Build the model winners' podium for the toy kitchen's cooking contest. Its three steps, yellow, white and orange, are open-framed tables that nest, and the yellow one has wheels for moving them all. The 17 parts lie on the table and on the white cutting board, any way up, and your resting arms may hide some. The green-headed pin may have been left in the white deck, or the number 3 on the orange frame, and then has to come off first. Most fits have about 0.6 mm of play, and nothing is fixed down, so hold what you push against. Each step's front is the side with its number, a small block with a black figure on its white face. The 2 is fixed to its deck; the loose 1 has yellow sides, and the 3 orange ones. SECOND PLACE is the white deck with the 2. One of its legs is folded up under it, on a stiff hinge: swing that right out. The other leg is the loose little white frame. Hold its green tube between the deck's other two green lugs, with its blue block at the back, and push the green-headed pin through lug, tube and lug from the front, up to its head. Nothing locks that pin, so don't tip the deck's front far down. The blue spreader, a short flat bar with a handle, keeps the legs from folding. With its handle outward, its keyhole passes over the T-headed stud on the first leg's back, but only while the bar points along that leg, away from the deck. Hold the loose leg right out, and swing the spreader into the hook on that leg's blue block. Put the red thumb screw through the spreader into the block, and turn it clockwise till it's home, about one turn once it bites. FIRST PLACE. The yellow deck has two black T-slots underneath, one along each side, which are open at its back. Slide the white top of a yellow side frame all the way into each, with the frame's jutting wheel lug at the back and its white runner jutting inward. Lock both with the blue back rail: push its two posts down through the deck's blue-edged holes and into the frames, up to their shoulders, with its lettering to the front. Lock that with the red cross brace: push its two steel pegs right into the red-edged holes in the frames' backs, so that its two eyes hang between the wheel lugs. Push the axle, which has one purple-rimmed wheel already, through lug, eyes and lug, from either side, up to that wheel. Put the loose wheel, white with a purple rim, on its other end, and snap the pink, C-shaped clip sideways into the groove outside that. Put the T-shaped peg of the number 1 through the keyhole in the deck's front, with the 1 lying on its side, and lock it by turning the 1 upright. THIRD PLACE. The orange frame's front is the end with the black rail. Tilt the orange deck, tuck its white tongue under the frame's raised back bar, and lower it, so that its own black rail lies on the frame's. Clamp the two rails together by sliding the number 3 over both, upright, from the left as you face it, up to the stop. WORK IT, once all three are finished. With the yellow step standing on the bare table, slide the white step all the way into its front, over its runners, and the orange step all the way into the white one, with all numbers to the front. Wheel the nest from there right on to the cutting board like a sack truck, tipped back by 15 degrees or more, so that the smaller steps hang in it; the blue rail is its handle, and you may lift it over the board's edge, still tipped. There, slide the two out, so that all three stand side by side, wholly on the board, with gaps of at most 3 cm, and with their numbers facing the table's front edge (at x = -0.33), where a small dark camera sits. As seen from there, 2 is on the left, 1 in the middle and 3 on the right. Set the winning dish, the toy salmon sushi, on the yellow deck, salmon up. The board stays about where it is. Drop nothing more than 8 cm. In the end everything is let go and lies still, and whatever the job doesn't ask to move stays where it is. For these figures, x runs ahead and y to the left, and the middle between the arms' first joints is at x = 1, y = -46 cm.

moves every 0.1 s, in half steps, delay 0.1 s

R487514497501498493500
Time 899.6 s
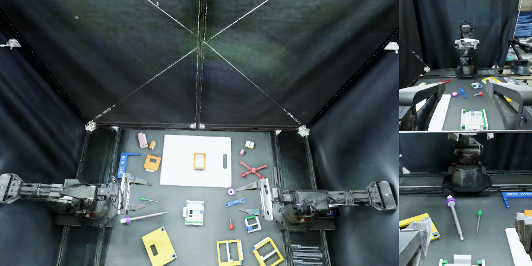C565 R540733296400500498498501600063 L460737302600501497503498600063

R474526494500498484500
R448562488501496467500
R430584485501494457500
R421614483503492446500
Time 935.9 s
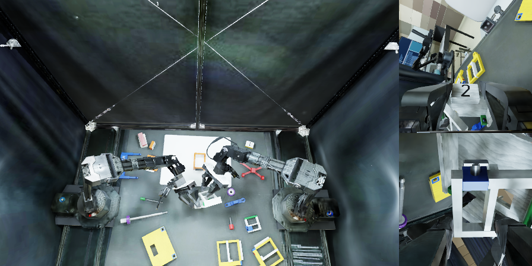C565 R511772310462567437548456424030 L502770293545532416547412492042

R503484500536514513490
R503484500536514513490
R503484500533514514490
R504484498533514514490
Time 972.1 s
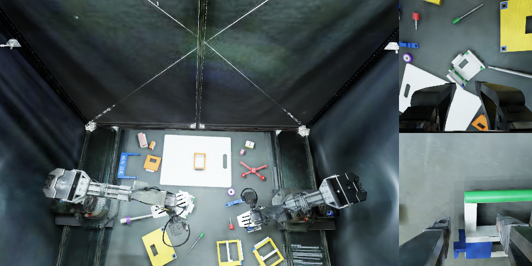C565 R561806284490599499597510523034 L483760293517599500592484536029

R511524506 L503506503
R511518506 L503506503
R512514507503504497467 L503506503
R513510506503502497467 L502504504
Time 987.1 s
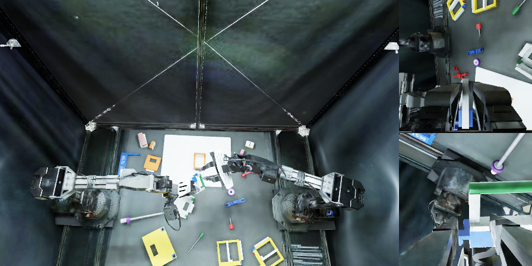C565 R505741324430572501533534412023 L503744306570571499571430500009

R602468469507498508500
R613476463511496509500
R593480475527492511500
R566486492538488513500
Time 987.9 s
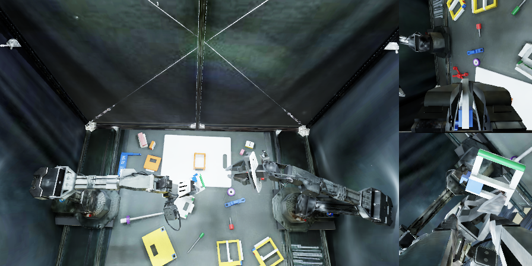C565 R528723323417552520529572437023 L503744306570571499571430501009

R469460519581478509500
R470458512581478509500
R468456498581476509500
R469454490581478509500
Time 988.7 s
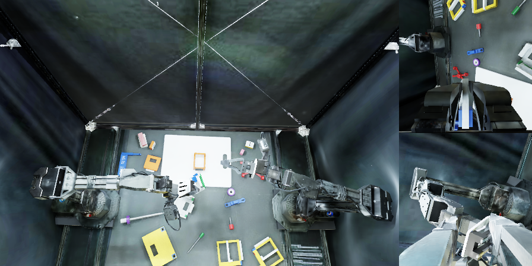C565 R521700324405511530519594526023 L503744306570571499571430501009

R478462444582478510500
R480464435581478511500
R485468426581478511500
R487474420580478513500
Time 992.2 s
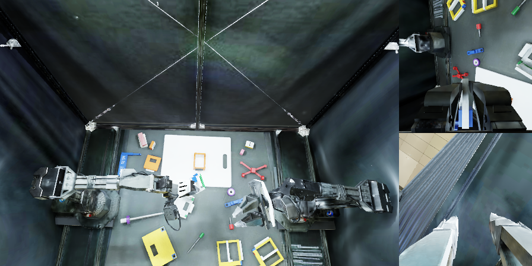C565 R528680271418473449470445578023 L503744306570571499571430501009

R440636485517492470500
R428656503507498459500
R428666509501498454500
R436674515498500452500
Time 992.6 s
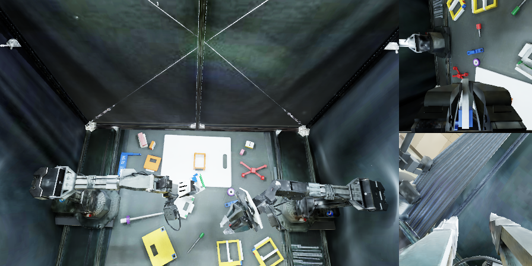C565 R521698266421490440458437566023 L503744306570571499571430501009

R444674519496502451500
R455676520496504451500
R465678521496504451500
R478678521495504449500
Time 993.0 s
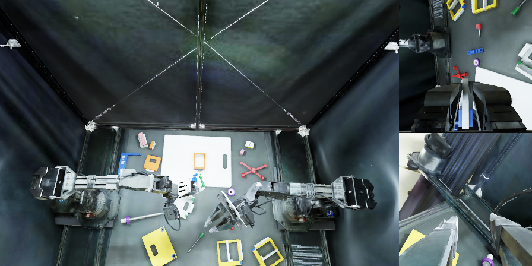C565 R510728269421513440442451566023 L503744306570571499571430501009

R489678517495502449500
R503678515495502449500
R514676514495502449500
R528674513493502448500
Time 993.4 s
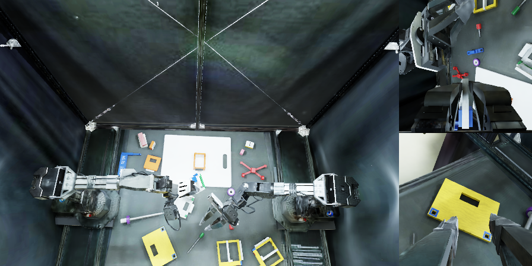C565 R508756272427532440432469566023 L503744306570571499571430501009

R537672512492502450500
R531660500491502454500
R519646489493502461500
R500624469495500471500
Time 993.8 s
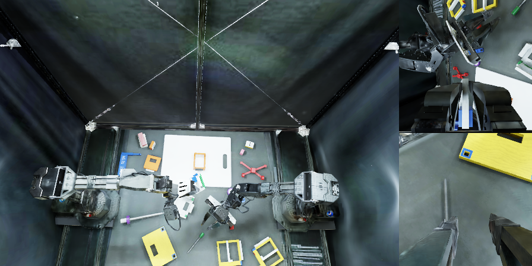C565 R511783274437548439427490568023 L503744306570571499571430501009

R485608452496500476500
R478576448499498486500
R478554457499500492500
R489530473
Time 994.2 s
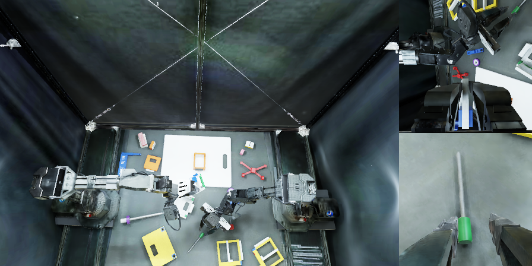C565 R508799268443554438426500568023 L503744306570571499571430501009

R497516485
R505510494
R506510499
R507510498
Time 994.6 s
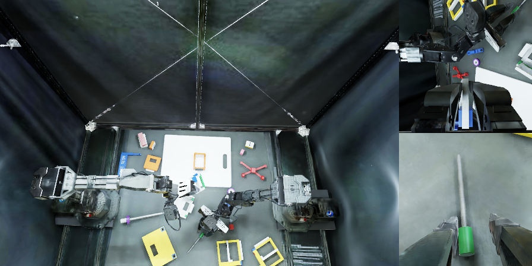C565 R507801266443554438427500568023 L503744306570571499571430501009

R507510498
R508508496
R505508497
R507508498
R505508497
R505508497
R505506497
R505506497
R508508496
R508508496
R505506497
R508508496
R505506497
R508508496
R508508496
R508508496
R505506497
R508508496
R507506498
R507506498
R507506498
R507506495
R507506498
R506506499
R506506499
R507506498
R503510490
R502514481501496498500
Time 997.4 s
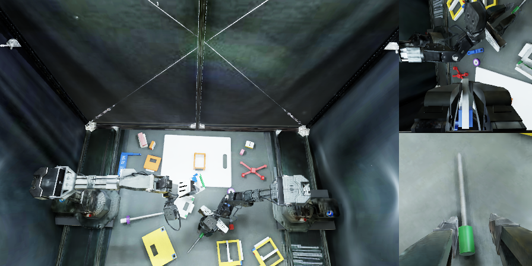C565 R507801266443554438427500568023 L503744306570571499571430501009

R495522471
R486526466501494498500
R482526465
R481526469500496500500
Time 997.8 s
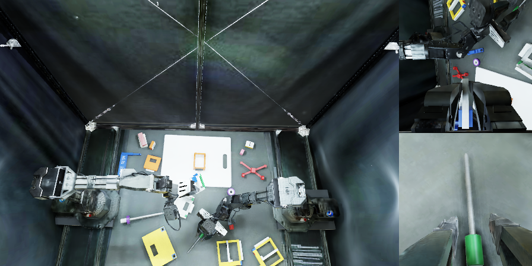C565 R506804263444555437426501567023 L503744306570571499571430500009

R486520473
R489516478
R491508485
R494506488
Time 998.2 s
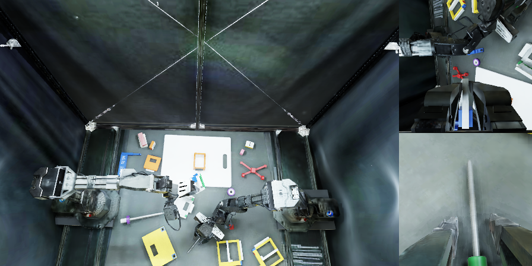C565 R503808259445554437425501566023 L503744306570571499571430500009

R499506492501498498477
R503506493501498498477
R504506495503498500490
R504508495
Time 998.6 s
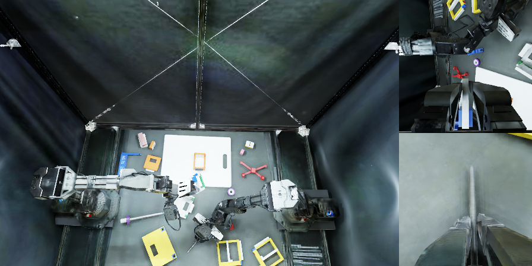C565 R502808258445554436425501566005 L503744306570571499571430500009

R504508495
R504506495
R505506494
R505506494
R504506495
R505506497
R504508498
R503506500500500497497
R504508501
R504508501
R504508501
R503506500
R503504500
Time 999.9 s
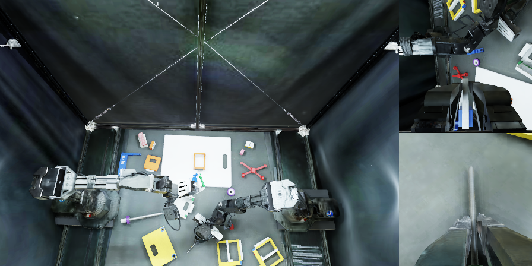C565 R502808258445554436425501566004 L503744306570571499571430500009

R503506500
R504506498
R503506500
R503506500
R503506500
R504506501
R503506500
R503506500
R504506501
R503506503
R503506500
R502504501
R504506501
R512502502 L495516493492494504492
R517496501501500496497 L492532488485488506492
R515476494500500497497 L488558483473476511492
R511456486497500500497 L488576477462466515492
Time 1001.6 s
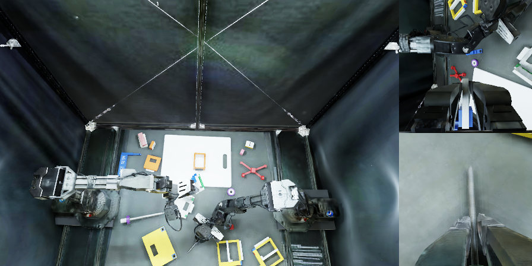C565 R502807258446555436425502566004 L503746306569572499572431509009

R500438472488506508497 L484588469452458518492
R491428457480512515497 L481596469448450520492
R486434450472522519497 L477602468447446521492
R482442449468528520497 L472600467448446522492
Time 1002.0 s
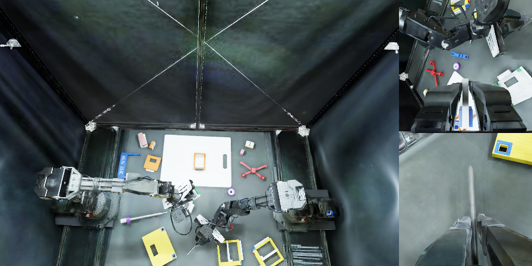C565 R502800255442550436427503569004 L501758302564576496570443543009

R478448470471538523497 L468598466451446522492
R479454485474544523497 L466594469451444522492
R484468510482550519497 L461592471456444523492
R487478528489554517497 L459590472458442523492
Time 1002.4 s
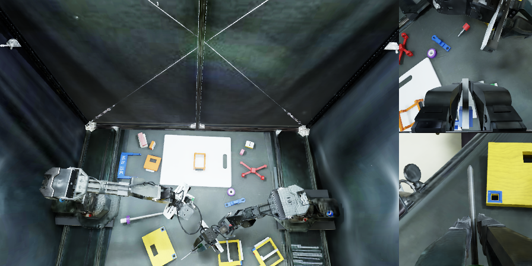C565 R497790250421528445445506583004 L496776297556582491549475584009

R498492550497558513497 L463576475466452519492
R507502565502562510497 L468564479473462517492
R523514583509564505497 L477542487484478513492
R537524591516566500497 L483526492491490508492
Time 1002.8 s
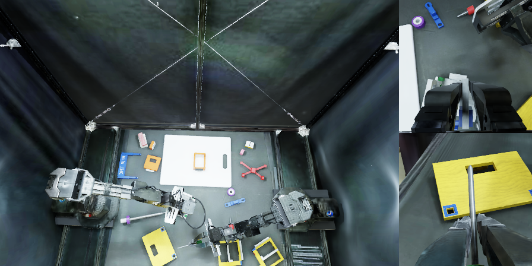C565 R495788259405520476476502597004 L492787294551586490523498597009

R548528596519562495497 L488516493
R555528594522558492497 L491512495
R550524572518544491497 L491510498
R542518552513532493497 L491510498
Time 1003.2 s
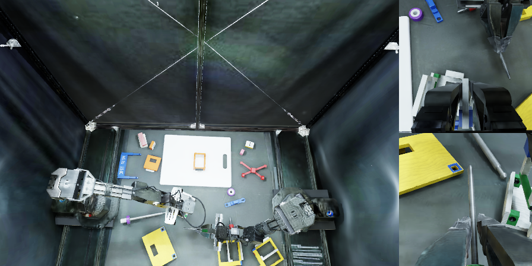C565 R501792274403522514512491599004 L491788293550586488520502598009

R527512527508516496497 L491508498
R517508511505506497497 L491510498
R504500501503500500497 L497504500503500500492
R497496497500500503497 L503498503
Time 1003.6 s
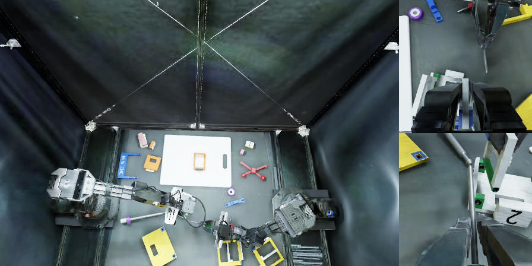C565 R504794280406523525523487596004 L491788293550586488520502598009

R495496496
R497494495
R498496496
R498496496
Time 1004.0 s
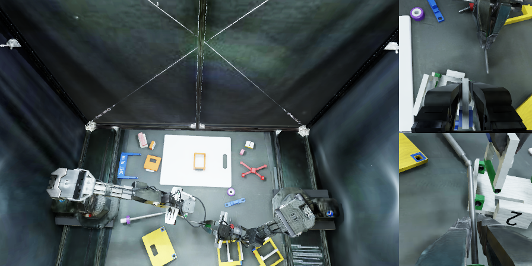C565 R504794280406522526523487596004 L491788294550586489519501598009

R500496497
hold
hold
R498496496
R498496496
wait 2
R500498497 L494508498500502500492
L487520494500504503492
L486528501
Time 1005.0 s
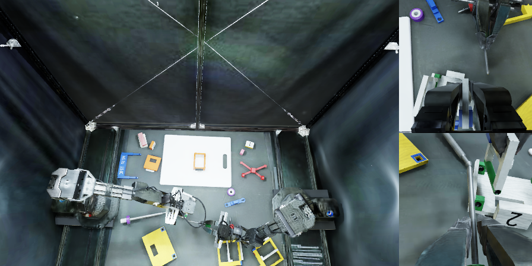C565 R504793280406522526523487596004 L491788293550586489520501598009

L485534506502500504492
L487534510
L484534510
L481524511
